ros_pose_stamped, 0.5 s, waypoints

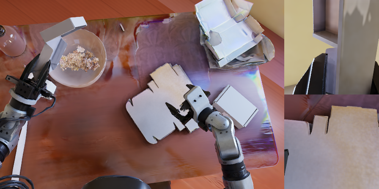R 320 -155 98, 61 55 -57, 67 -74 0, 81. L 359 211 251, 83 -45 33, 41 89 18, 20. Camera 150 6 858, 22 -6 -97, 3 -100 7
right_pose: {position: {x: 0.3196, y: -0.1552, z: 0.0981}, orientation: {x: -0.828, y: -0.318, z: -0.431, w: 0.168}}
right_gripper: {position: 0.0809}
left_pose: {position: {x: 0.3585, y: 0.2106, z: 0.2512}, orientation: {x: 0.193, y: 0.546, z: -0.124, w: 0.806}}
left_gripper: {position: 0.0197}

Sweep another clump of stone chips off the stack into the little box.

right_pose: {position: {x: 0.3197, y: -0.1554, z: 0.0983}, orientation: {x: -0.828, y: -0.317, z: -0.431, w: 0.168}}
right_gripper: {position: 0.0816}
left_pose: {position: {x: 0.3542, y: 0.1873, z: 0.2534}, orientation: {x: 0.252, y: 0.679, z: -0.205, w: 0.658}}
left_gripper: {position: 0.0153}
